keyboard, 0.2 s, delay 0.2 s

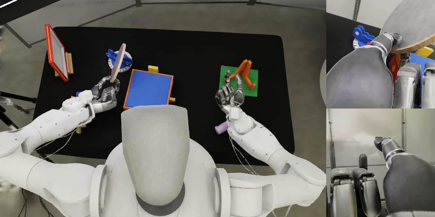R 276 1008 473, -6 -81 58, 62 -49 -61, 29, tips -43 -77 199, -40 -114 199, -22 -79 98, -2 -81 91, 17 -86 81. L -218 1077 491, 31 -23 92, 90 40 -20, 8, tips -38 88 190, -39 104 191, -24 80 97, -4 80 92, 15 86 82. Camera 1218, 0 95 31, 100 0 0

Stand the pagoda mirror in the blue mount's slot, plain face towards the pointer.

R> a7 r9 s8 i5 q9 l12 z2 L> a20 r20 s11 k6 q5 l15 x8
